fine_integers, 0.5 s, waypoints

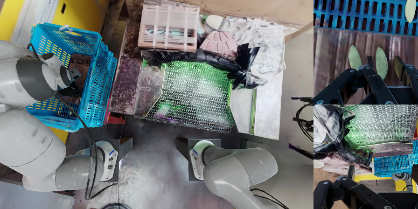R 225 -589 310, 39 69 -60, -87 49 0, 88. L 358 510 -73, -37 2 -93, 10 99 -2, 37. Camera 163 -5 867, 15 -2 -99, -1 -100 2
22521,-58872,30958,-11476,19727,5679,8759,35831,51019,-7327,-1424,-27539,43,3683

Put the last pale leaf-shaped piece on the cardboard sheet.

22528,-58866,30962,-11480,19707,5694,8760,29508,56639,-5003,-3151,-26220,-571,3707
